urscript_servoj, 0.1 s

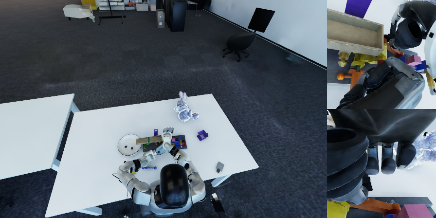R joints -69 -2 50 43 -62 49 53, 421 -13 72, 3 2 -100, -100 7 -3, 9, tips 8 -85 131, 7 -107 130, 13 -77 86, 27 -80 86, 39 -82 70. L joints -49 47 -80 -2 74 24 22, 347 5 68, 71 -32 -62, 5 -87 50, 15, tips 9 79 132, 5 107 131, 10 78 86, 25 81 82, 38 84 71. Camera -129 50 1011, 66 -4 -75, -4 -100 2
servoj([-1.2084, -0.0278, 0.8746, 0.7497, -1.0743, 0.8574, 0.9284]) # right
rq_move(227) # right
set_thumb([0.008, -0.085, 0.131]) # right
set_index([0.007, -0.107, 0.130]) # right
set_middle([0.013, -0.077, 0.086]) # right
set_ring([0.027, -0.080, 0.086]) # right
set_little([0.039, -0.082, 0.070]) # right
servoj([-0.8533, 0.8158, -1.3917, -0.0271, 1.2879, 0.4109, 0.3873]) # left
rq_move(207) # left
set_thumb([0.009, 0.079, 0.132]) # left
set_index([0.005, 0.107, 0.131]) # left
set_middle([0.010, 0.078, 0.086]) # left
set_ring([0.025, 0.081, 0.082]) # left
set_little([0.038, 0.084, 0.071]) # left

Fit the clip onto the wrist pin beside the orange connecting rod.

servoj([-1.2084, -0.0283, 0.8746, 0.7486, -1.0743, 0.8574, 0.9285]) # right
rq_move(199) # right
set_ring([0.028, -0.080, 0.086]) # right
rq_move(255) # left
set_thumb([0.009, 0.078, 0.132]) # left
set_middle([0.010, 0.078, 0.085]) # left
